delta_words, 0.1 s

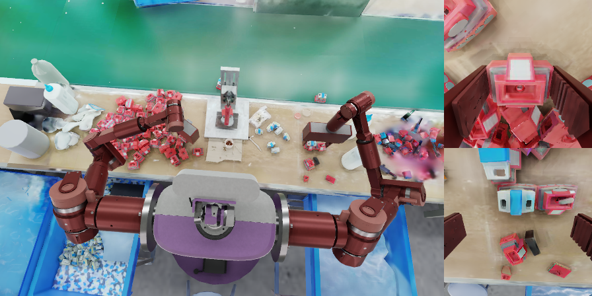R 415 1072 387, -2 100 -2, 100 2 -7, 92. L -160 1117 436, 0 100 0, 78 0 -63, 47. Camera 1148, 1 95 32, 100 -1 0

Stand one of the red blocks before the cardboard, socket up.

R tipaway 0 L right 4 up 55 near 9 cw 3 close 13
